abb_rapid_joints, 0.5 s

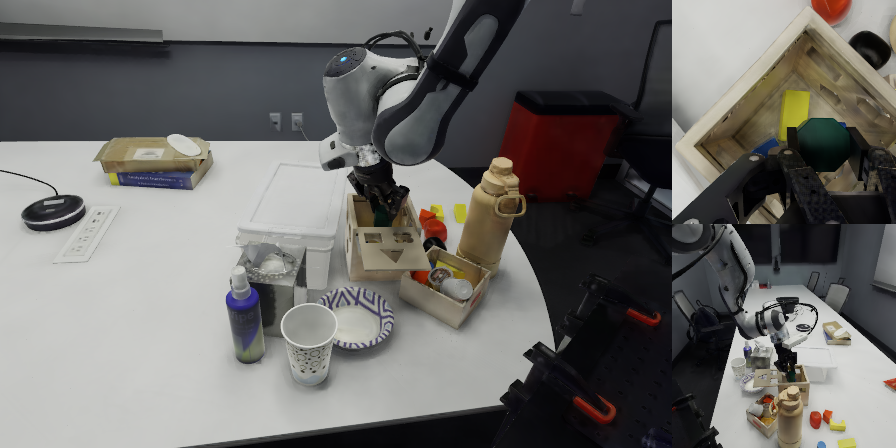R joints -1 42 1 -110 -42 143 -60, 596 -67 142, -1 -40 -92, -100 -5 4, 39. Camera 166 518 592, 58 -59 -56, -70 -71 3
MoveAbsJ [-1.4,41.5,0.5,-109.7,-42.0,143.1,-59.9], vmax, fine, tool0;
g_MoveTo 38.8;

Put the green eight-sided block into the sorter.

MoveAbsJ [-1.1,50.2,-3.2,-105.0,-46.1,150.0,-57.4], vmax, fine, tool0;
g_MoveTo 0.3;
